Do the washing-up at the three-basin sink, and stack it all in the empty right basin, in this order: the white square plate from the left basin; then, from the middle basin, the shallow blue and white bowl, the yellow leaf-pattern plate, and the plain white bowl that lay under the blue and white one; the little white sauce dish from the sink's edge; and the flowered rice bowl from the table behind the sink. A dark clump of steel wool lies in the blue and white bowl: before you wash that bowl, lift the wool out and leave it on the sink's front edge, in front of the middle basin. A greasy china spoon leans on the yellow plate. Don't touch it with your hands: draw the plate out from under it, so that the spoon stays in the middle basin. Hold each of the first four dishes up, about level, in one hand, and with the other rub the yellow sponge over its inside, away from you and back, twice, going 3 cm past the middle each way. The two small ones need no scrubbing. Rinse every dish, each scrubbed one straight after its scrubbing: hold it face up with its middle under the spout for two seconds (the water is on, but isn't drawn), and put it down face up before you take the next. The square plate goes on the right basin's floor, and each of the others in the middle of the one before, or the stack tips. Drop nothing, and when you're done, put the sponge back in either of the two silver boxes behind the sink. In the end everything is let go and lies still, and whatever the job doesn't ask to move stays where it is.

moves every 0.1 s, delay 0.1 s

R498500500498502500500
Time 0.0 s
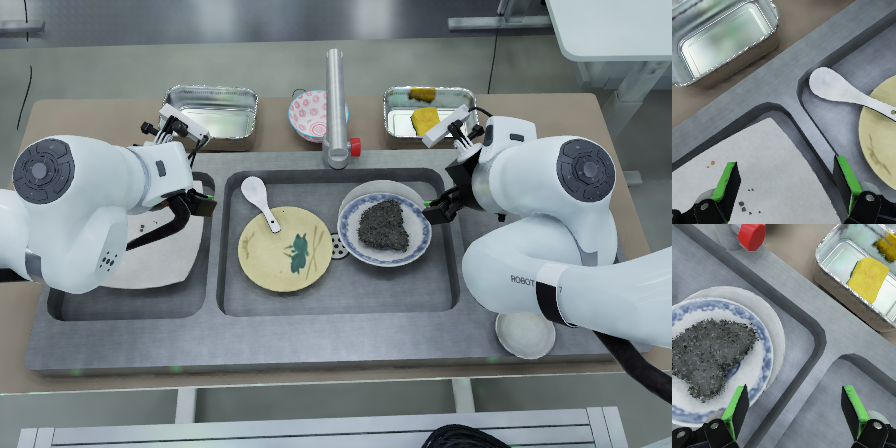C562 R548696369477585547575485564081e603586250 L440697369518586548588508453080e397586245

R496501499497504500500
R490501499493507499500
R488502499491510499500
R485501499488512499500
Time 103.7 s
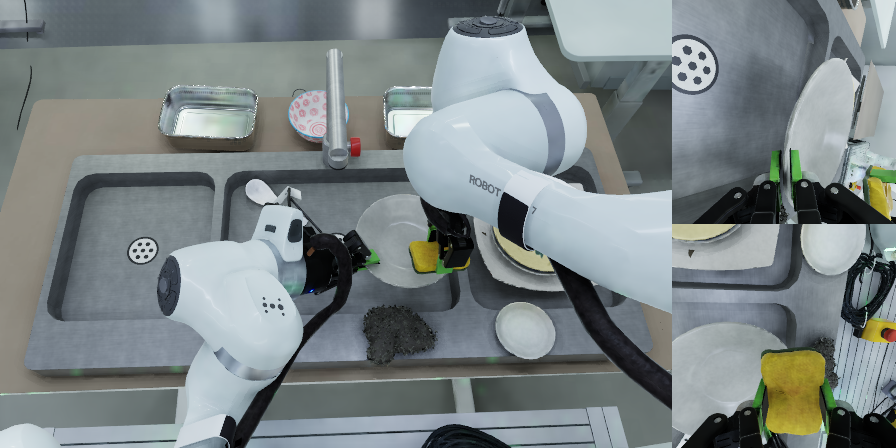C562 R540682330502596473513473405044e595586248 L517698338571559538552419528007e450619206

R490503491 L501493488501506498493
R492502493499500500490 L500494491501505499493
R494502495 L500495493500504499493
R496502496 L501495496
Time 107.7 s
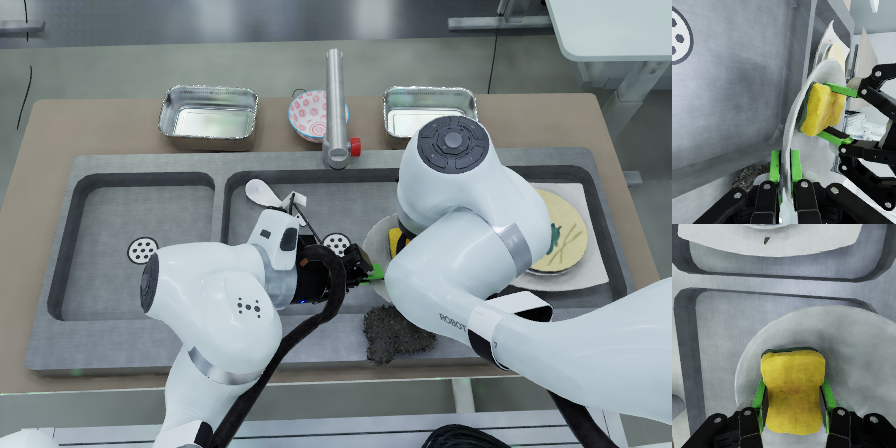C562 R534694341506599515513514402044e593587239 L518694330578556528552417520007e445615204

R499504481479500501490
R499500478479501501490
R498497476479501500490
R498496477479500500490
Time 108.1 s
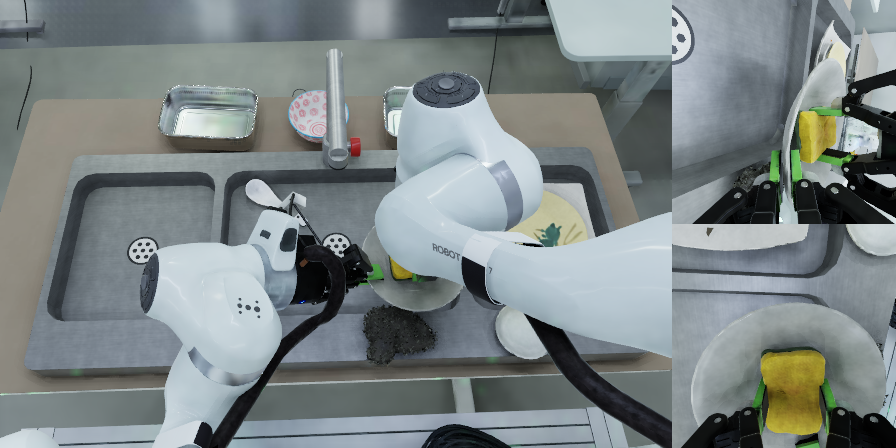C562 R534695333506599486511485402044e593586250 L518694330578556528552417520007e445615204

R499496479479500500490
R500499485492500500490
R500500489504499500490
R500501494516499500490
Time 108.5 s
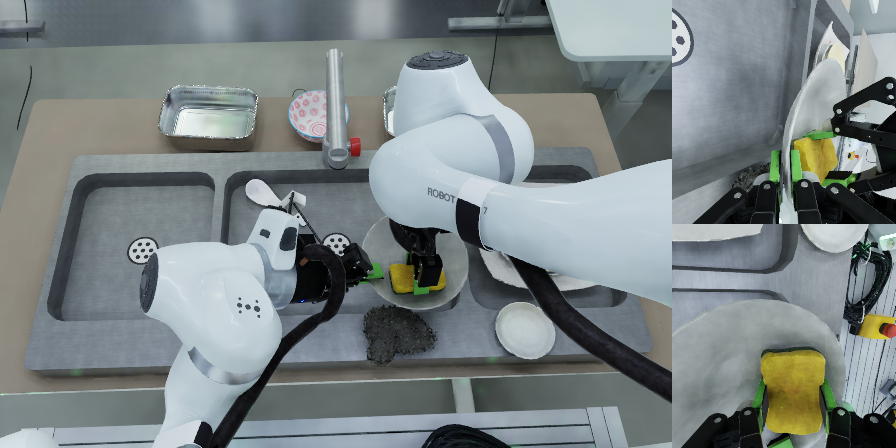C562 R533694327506594467511467406044e593586256 L518694330578556529552417520007e445615204

R501503499518499500490
R501506510519499500490
R502509515519499500490
R501507518520499500490
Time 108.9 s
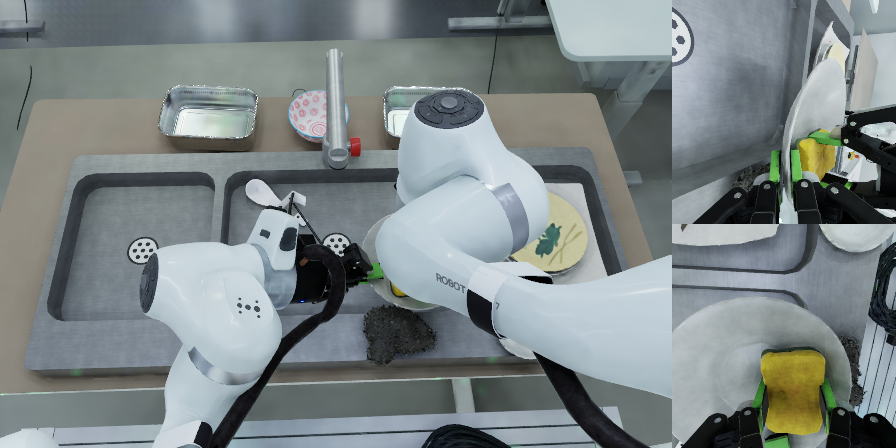C562 R533694328506600493513492401044e594587240 L518694330578556529552417520007e445615204

R502505519520500499490
R502501521520500499490
R501499523520499499490
R502498523520499500490
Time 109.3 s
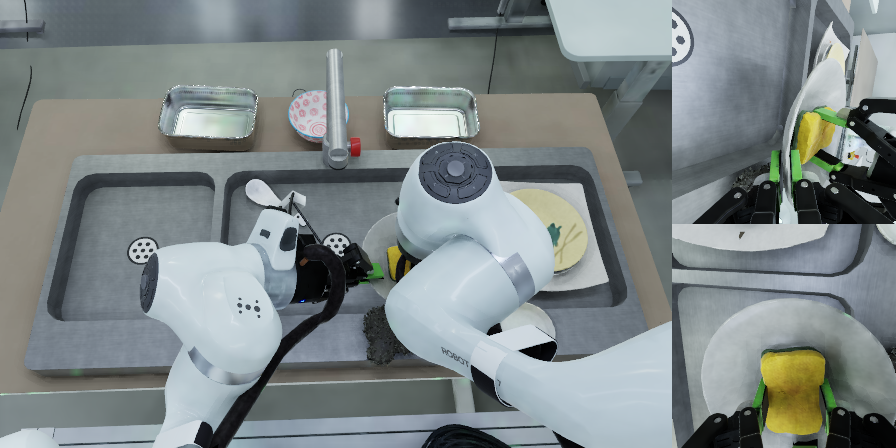C562 R533695336505597522513521403044e594589231 L518694330578556529552417520007e445615204

R502498520520500500490
R502499515508500500490
R502500512496500499490
R500500506484500500490
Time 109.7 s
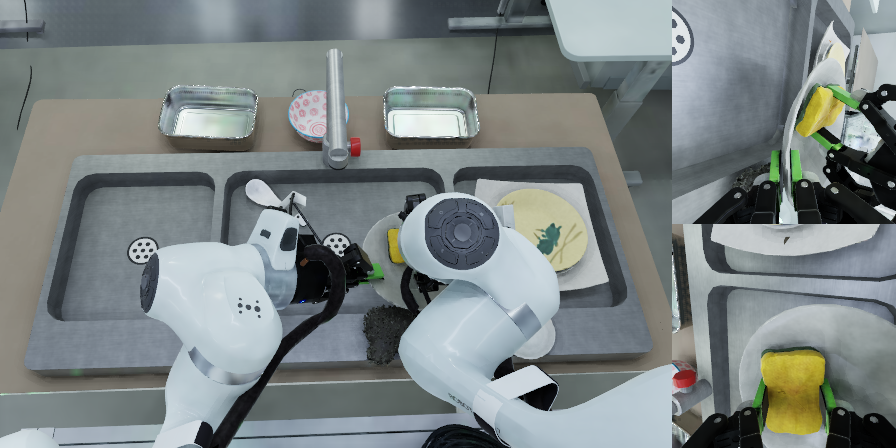C562 R533694343504591540514540409044e592591226 L518694330578556528552417520007e445615204

R499500500480500500490
R499502488479500500490
R499504484479500500490
R499505481479500501490
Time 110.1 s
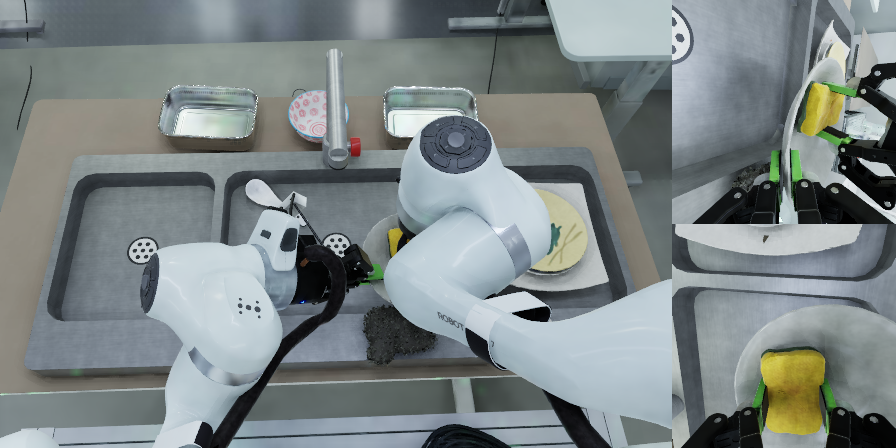C562 R534695341505599515513514402044e592588239 L518694330578556528552417520007e445615204

R499504480479500501490
R499500478479500500490
R499497476479500500490
R499495477478500500490
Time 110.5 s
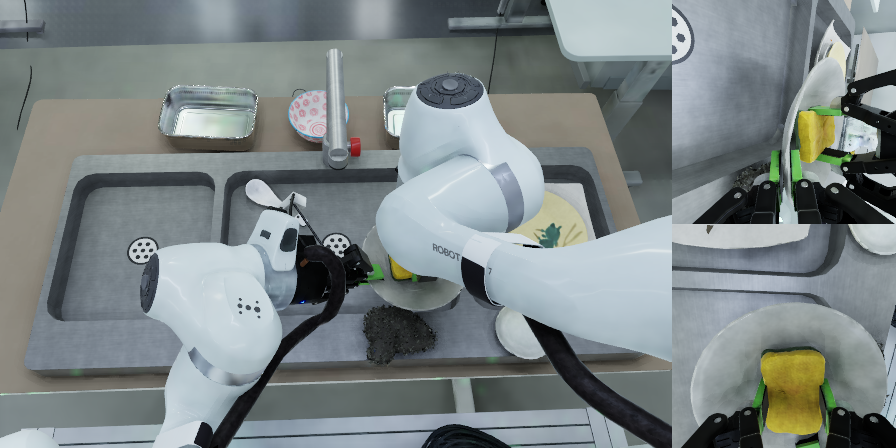C562 R534695333505599486512485402044e592586249 L518694330578556528552417520007e445615204

R499496479479500501490
R499499485491500500490
R500501488504499500490
R501501490507499499490
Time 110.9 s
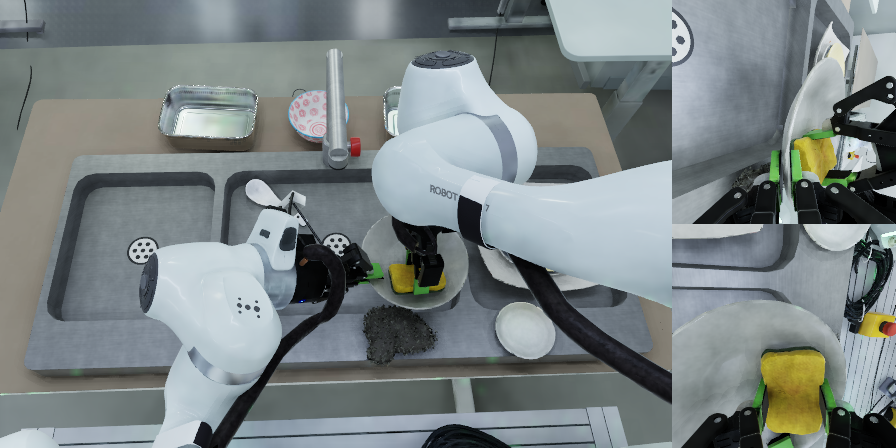C562 R533694327504594467512466407044e592586257 L518694330578556529552417520007e445615204

R501501492
R502488503
R505473508
R507464507 L501501499
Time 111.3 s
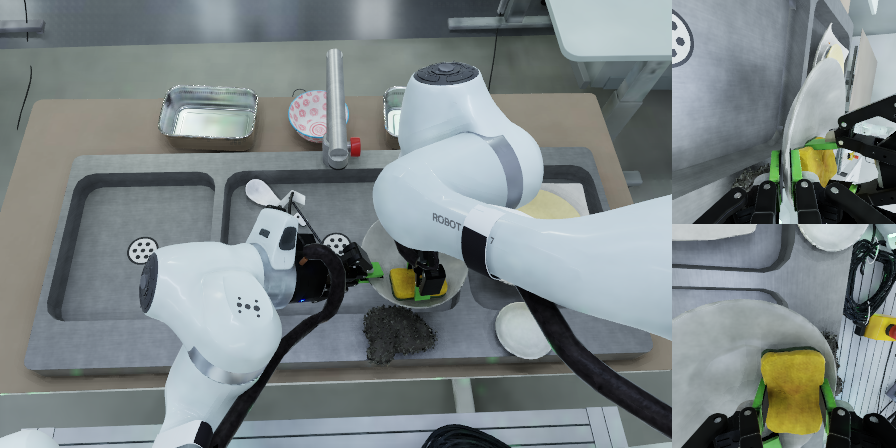C562 R534691325505596471512470405044e593586250 L518694331578555529552417520007e445615204

R515473511501500500490 L496503501500500501493
R523486519502500500490 L491503505
R527490522503500501490 L488503507500499501493
R525490521503499500490 L483503509499499501493
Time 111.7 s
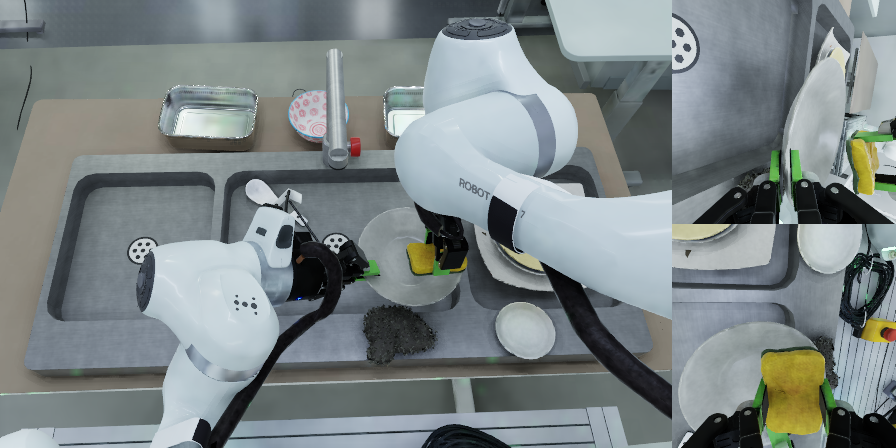C562 R540682331504596473511473404044e594586248 L516694332578556530552417520007e446615204

R526491521503499500490 L478504512499498502493
R528493523503500500490 L474505514
R529494524503500501490 L476504515499499501493
R527494523504499500490 L476504514499499501493
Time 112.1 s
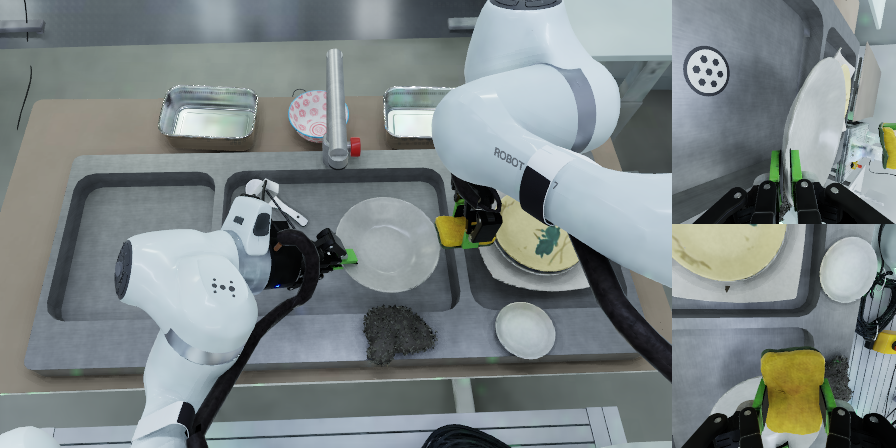C562 R551678341503597478511478403044e595586248 L507695337576557532553418522007e447614207

R526494523504500500490 L475504514499498502493
R527493524503500500490 L476505513
R528494523503500500490 L476505513499499501493
R527494524503500500490 L476504514499498501493
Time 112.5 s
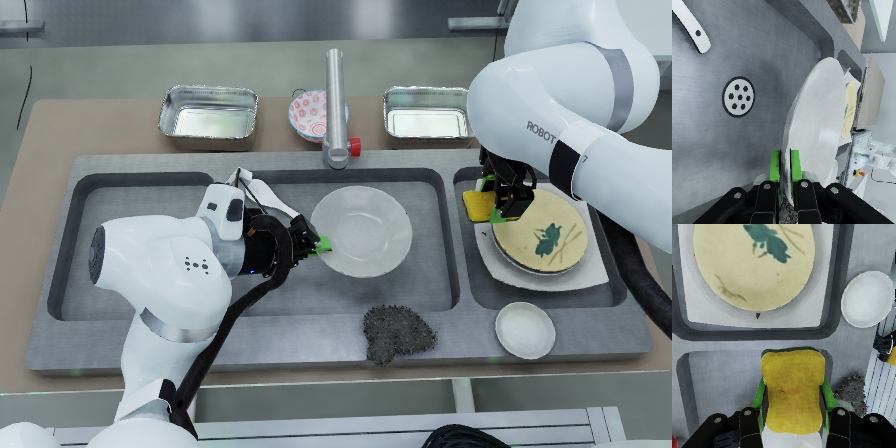C562 R562676350503599483511483402044e596586249 L497697344574559533554419525007e448612212

R527494524503499500490 L482503510
R527494524503499500490 L489503505
R528494524503500500490 L491503504
R528494523504500501490 L493502503
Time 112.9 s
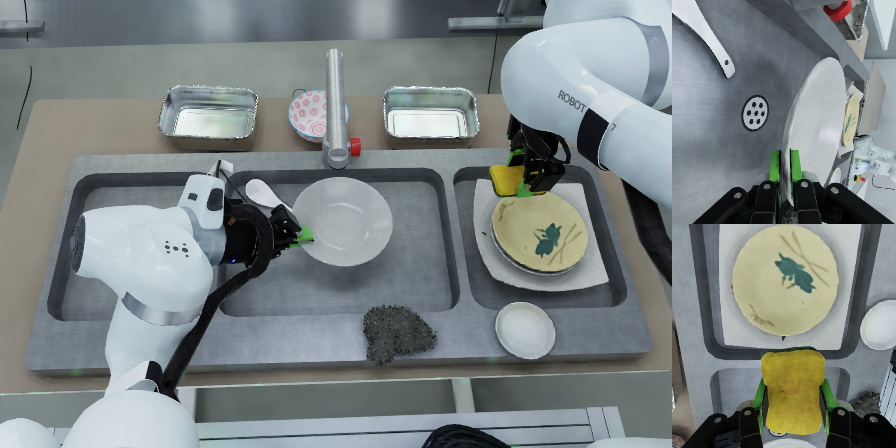C562 R573673360502599488511488401044e597586252 L490697348572560535554420526007e450611216

R527493523504500501490 L498501500
R527494523503500500490 L501501498
R527495524503499500490 L500501498
R525495523503499500490
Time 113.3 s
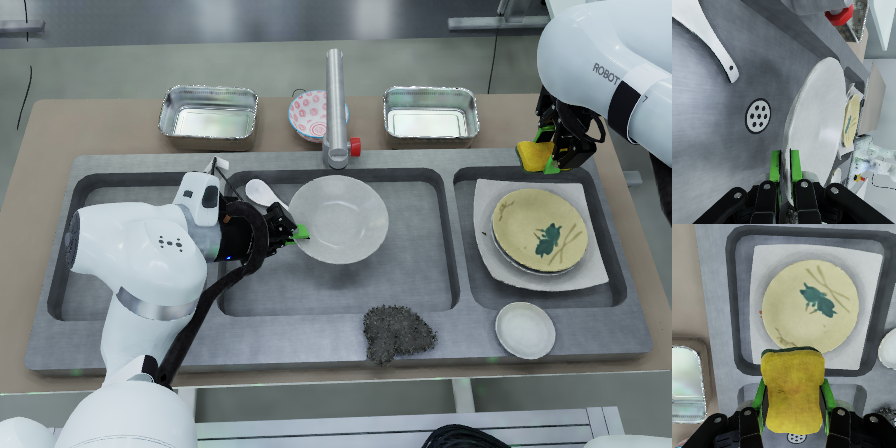C562 R583671369501600494511494401044e598586256 L489697349573559534554420526007e450611217

R523495518 L500502499
R517496514501500500490 L500502498
R509498509 L500502498
R509498507501500500490 L500502499
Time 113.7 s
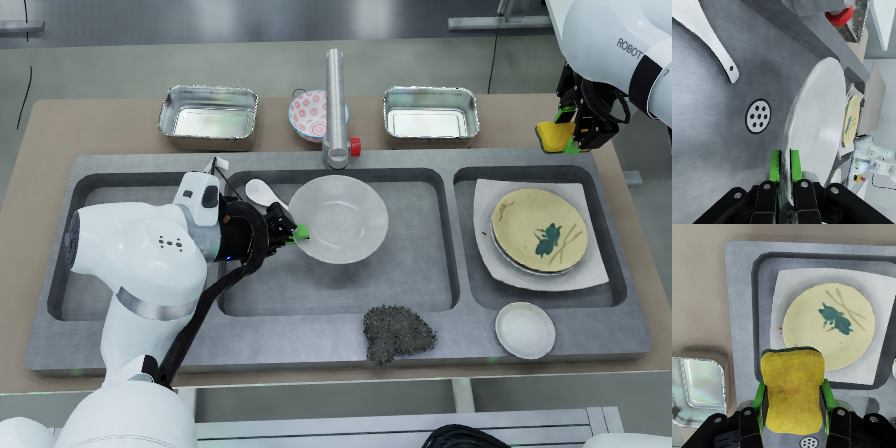C562 R591669377500600497511497401044e600586260 L489697349573559534554420526007e450611217

R508498507 L500502499
R510498508 L500502499
R509499507501500500490 L500501499
R507499505 L500501499
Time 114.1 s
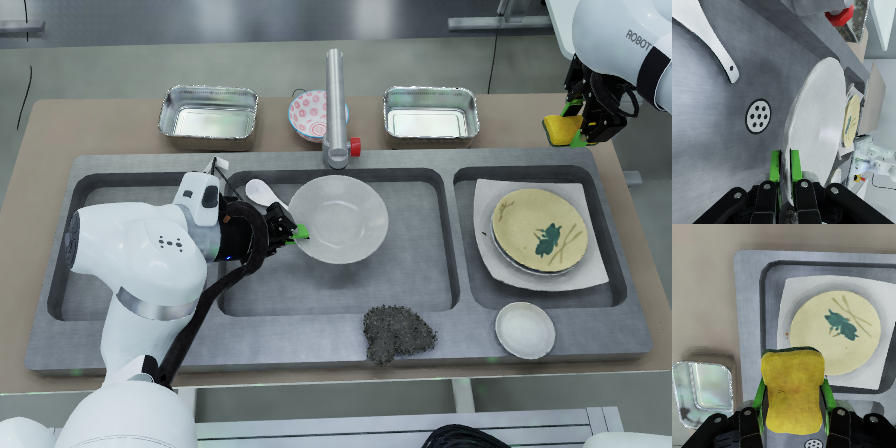C562 R594668379500600499511499401044e600586261 L489698349573559534554420526007e450611217

R507498504
R507499504
R508499506501499499490
R506499504
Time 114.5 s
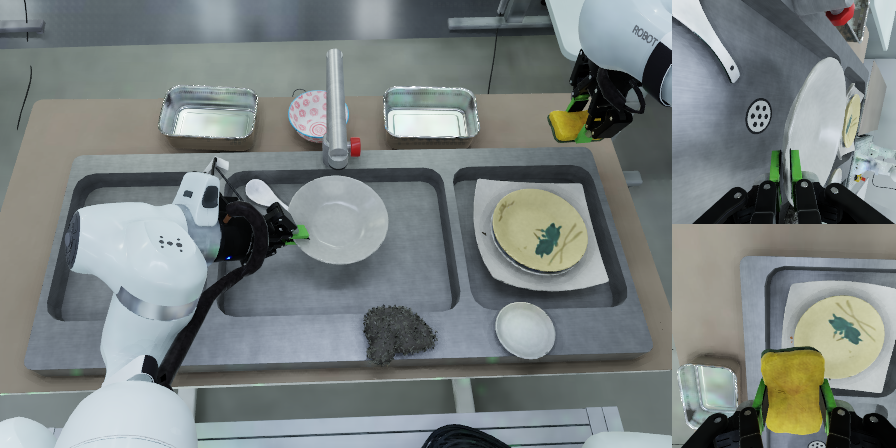C562 R596668381500600500511500401044e600586262 L489698349573560534554420526007e450611217

R503500502
hold
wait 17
L504500497
L508500495
